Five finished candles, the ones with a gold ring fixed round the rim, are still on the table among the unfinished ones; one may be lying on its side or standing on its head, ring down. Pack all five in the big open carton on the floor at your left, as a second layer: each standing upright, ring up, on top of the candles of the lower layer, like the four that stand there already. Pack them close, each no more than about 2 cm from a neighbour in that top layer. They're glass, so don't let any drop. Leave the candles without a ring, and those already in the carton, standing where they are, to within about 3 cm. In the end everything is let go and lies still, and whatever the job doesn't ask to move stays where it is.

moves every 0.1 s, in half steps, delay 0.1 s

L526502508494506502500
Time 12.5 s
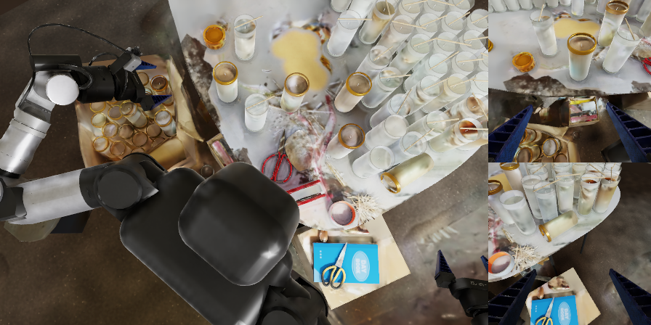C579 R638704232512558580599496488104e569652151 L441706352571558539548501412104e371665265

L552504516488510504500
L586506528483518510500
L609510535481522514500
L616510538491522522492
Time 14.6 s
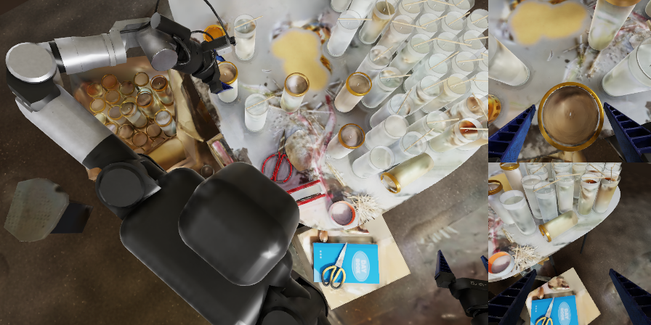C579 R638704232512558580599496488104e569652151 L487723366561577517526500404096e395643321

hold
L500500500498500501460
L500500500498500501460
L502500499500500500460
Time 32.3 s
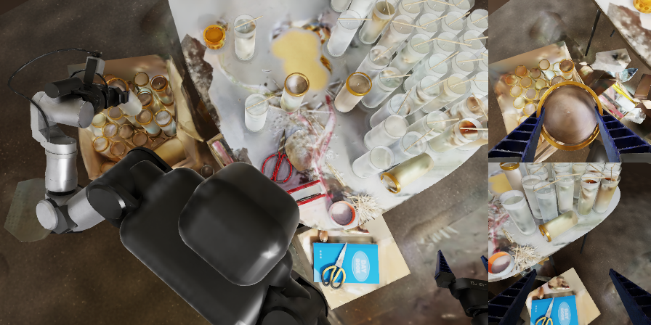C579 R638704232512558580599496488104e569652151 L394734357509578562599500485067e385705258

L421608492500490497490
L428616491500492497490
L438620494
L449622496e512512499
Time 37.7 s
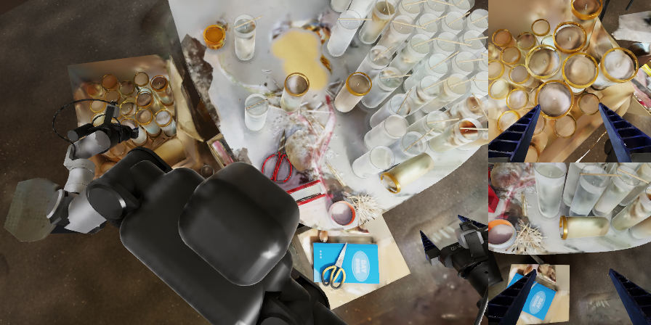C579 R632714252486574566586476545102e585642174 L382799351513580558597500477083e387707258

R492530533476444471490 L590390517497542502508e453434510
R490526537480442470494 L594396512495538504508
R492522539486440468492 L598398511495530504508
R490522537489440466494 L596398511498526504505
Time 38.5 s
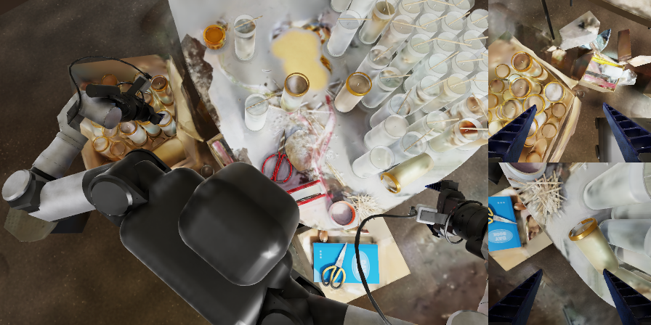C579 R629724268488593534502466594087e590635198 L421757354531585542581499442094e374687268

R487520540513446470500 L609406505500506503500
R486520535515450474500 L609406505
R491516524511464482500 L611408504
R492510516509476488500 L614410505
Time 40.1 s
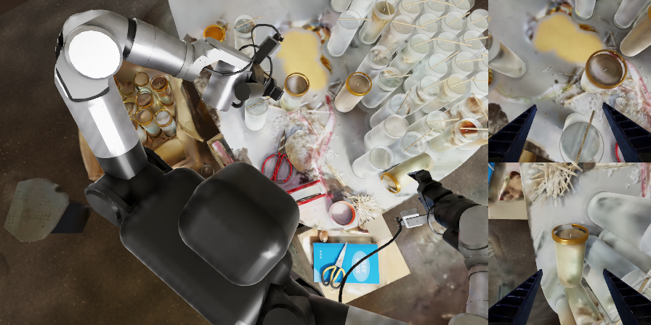C579 R626728278494591542450461577087e591638197 L519708355538580547578500437094e440612318

L587514492
L561506494503500498500e548524511
L530502497e518518514
L512502496
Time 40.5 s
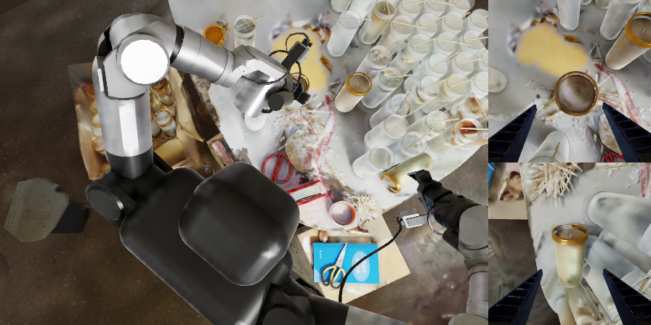C579 R626728278494591542450461577087e591638197 L535711354539578549578500437094e455615318

L503500498
hold
hold
hold
hold
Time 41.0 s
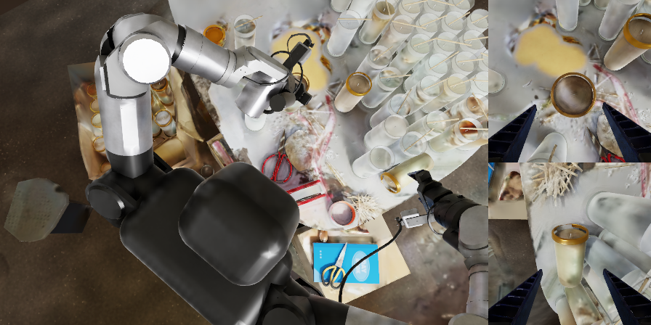C579 R626728278494591542450461577087e591638197 L536711354539578549578500437094e456616319

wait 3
R498520507 L508516507
R495540514498500501500 L517532512
R490556517496500505500 L518542517
R491560522 L518546521e518544531
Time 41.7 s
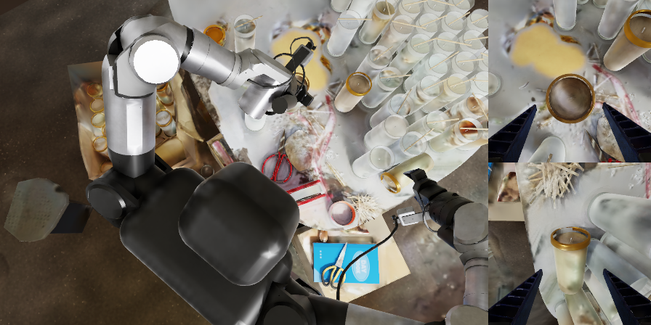C579 R625734280493591541451461578086e592640201 L538715355540578548577500436094e459618320

R496558521 L516542518500502500500e511546534
R496554521500500503500 L515536514
R497546520 L509516508
R498542517 L502504503
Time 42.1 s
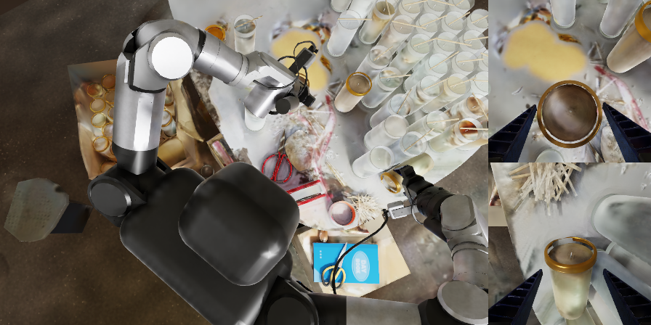C579 R624745285491591541451460578086e593645208 L541723358540578548577501436094e463625325

R500530513 Le488516517
R499522508 Le487520520
R502510506
hold
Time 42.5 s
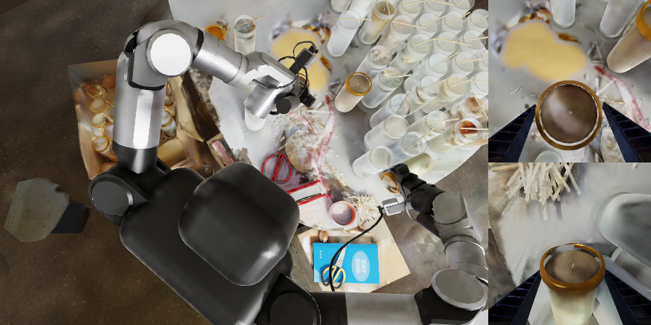C579 R623751287491591541452460578086e594649211 L541723358540578548577500436094e462627327

hold
hold
hold
hold
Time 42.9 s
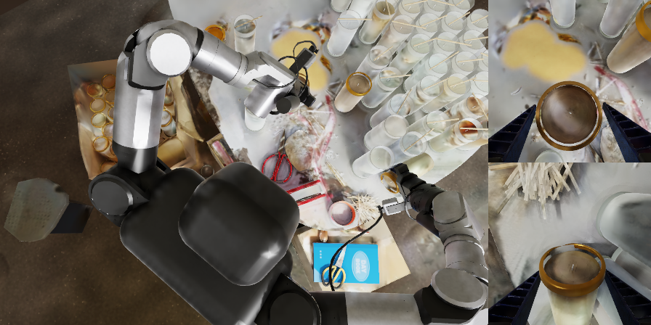C579 R623751287491591541452460578086e594650212 L542723358540578548577500436094e462627327

hold
hold
hold
R498502501
R500506503
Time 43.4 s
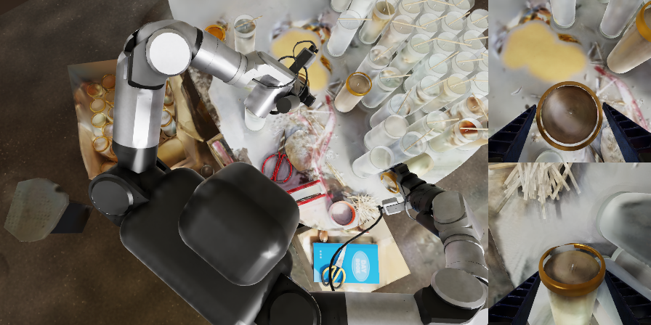C579 R624751287491591541451460578086e594650212 L542723358540578548577500436094e461628327

R498504501500500500460 L500500500502500499460
R500502500499500498460 L500500500502500499460
R500500500499500498460 L498502497498500501460
R500498500500500500460 L499502498498500501460
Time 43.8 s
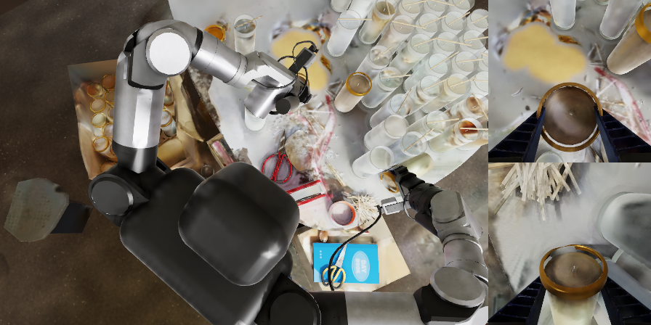C579 R623752288491591541451460578067e594650212 L542723358540578549577500436066e461628327

R500498500500500500460 L502502499500500500460
R500498500500500500460 L500502497500500500460
R495486494503506510490 L500484497e488500504
R490474487504514522490 L500464497e481496504
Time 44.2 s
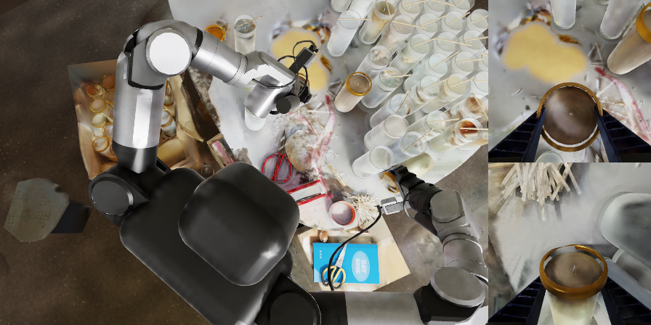C579 R623752287490591541452460578067e594650211 L541723358540578548577501436066e460627327

R490464483510522533490 L488428511500496497490
R487456482513528538490 L477400522502492496490
R488456481516528541490 L452398533504488495490
R485456486519528546490 L432412533502486496490
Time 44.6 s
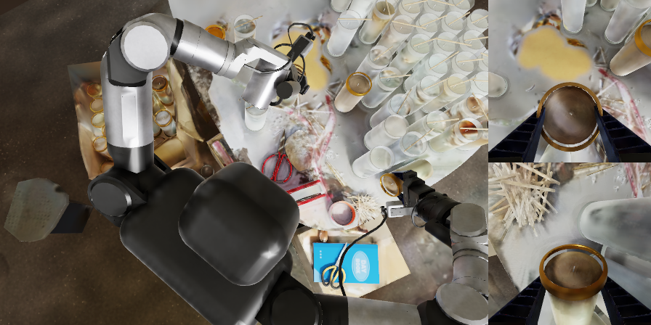C579 R619744284475583550478445580067e595651205 L535710360537579549580500439066e451624327

R487458490522526546490 L399440529502482499490
R488462491524526545490 L380460523503480498490
R484462492527524542490 L371480515502480499490
R480462490530522540490 L374486509502482499490
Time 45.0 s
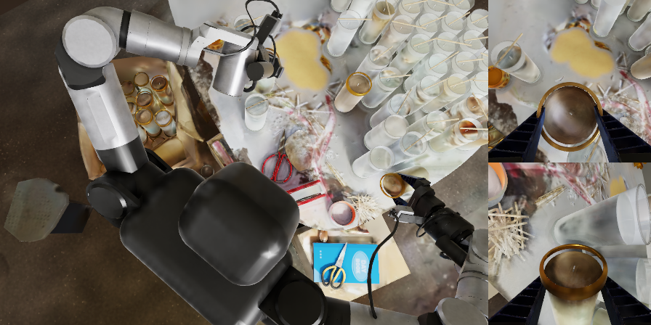C579 R615736282461562569515431571067e595655197 L512700366530579554587500451066e431622326

R465446484526524541490 L374494505502482499490
R450430477521526544490 L371498505503482498490
R434412472516530548490 L370500503503482498490
R419406466511530552490 L371502502502482499490
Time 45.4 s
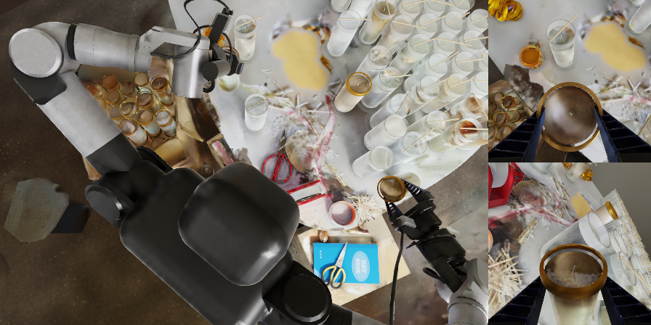C579 R607725277461536585550431552067e592654185 L483701367522578558594500465066e406632323

R410398467511528557490 L373500498502482499490
R406398468510528560490 L375498497503480498490
R404402489516530561490 L391504495505480496490
R403404511521530562490 L401514495503482498490
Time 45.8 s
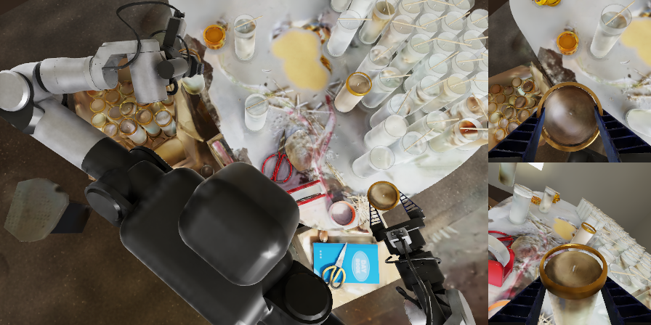C579 R591704271473515595584456531067e582643168 L455703366513579561598501479066e385654313

R408424551521518552490 L395538494502480499490e447568417
R424442585520510540490 L386556498502476499490e450562397
R435464614513502530490 L380568497500476500490
R446480628508496524490 L386572501502474499490
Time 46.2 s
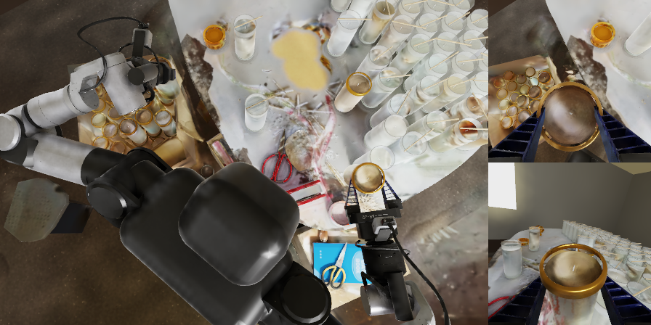C579 R575692284486496599598486513067e581643168 L432712364504578562600500494066e375670295

R453492630505496516490 L387578500500474500490
R457502630498498511490 L387580500500476500490
R463518620492500506490 L384580499500476500490
R467522612488502501490 L386582498500476500490
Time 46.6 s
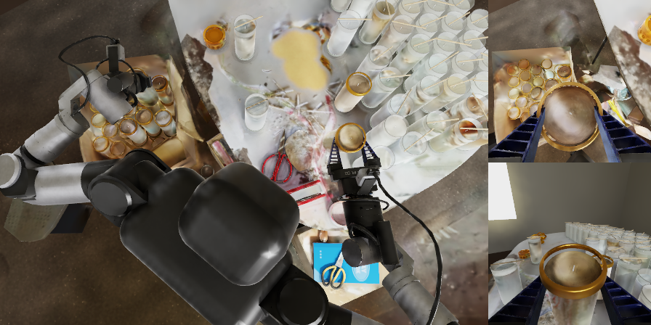C579 R567695310487497599599499513067e593652191 L409729364493578563599500512066e372680275

R472536606484502499490 L387582500500474500490
R472542606482502496490 L387584500498474501490
R479552586486504495490 L386582501498476501490
R484558562492502496490 L387582503500476500490
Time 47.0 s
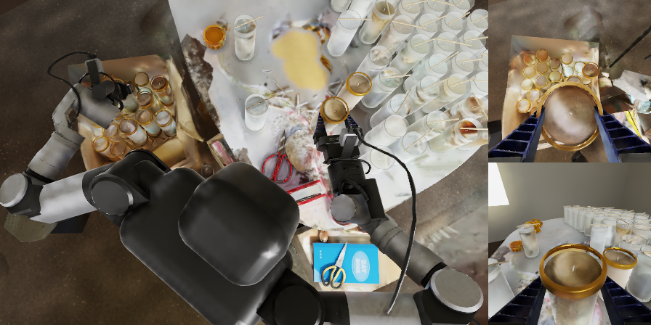C579 R561707332489511599599501511067e595656214 L386747364482578560596500529066e374687264

R498556531 L385580504501476502490
R504542512 L386580501501476502490
R508520504e496508515 L390574500501476502490
R504500502e497494510 L397570500500476500490
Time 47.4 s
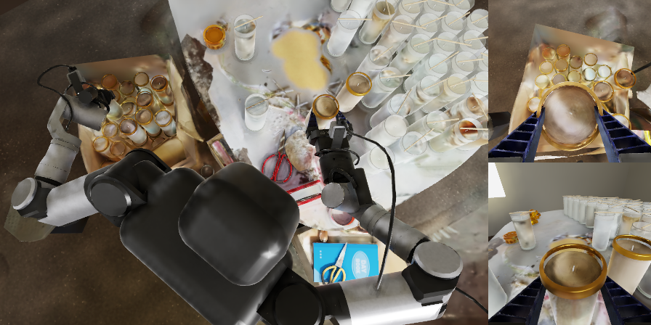C579 R559719337490515598599501510067e593661224 L362764364472578556589500545066e377693263

R502484506 L423548501500482500490
R502486506 L443528501501486502490
R502488506 L471518504503492500490
R501488504 L487518502
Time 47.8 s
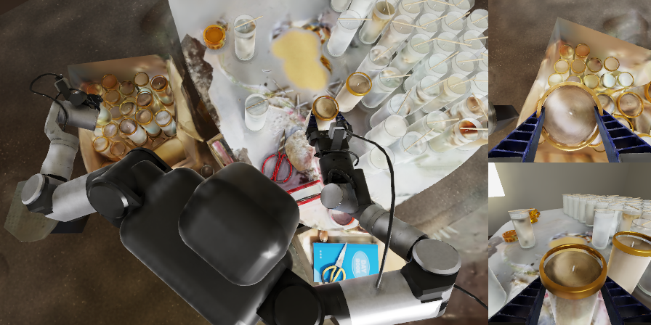C579 R560719337490515598599500510067e593661225 L348774363465578551583500556066e379698266

R501490504 L496552501501498502490
R500494503 L496580501e532552516
R500494503 L503602500
R500496503 L498606504
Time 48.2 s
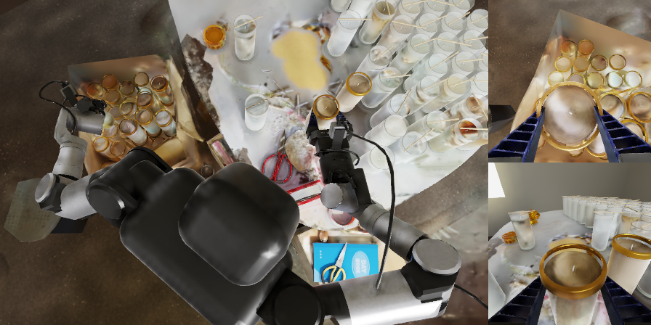C579 R560718337490514598600500510067e593661225 L347787362464578551582501557066e383705269

L500606503
L500606500
L498580501
L498558501
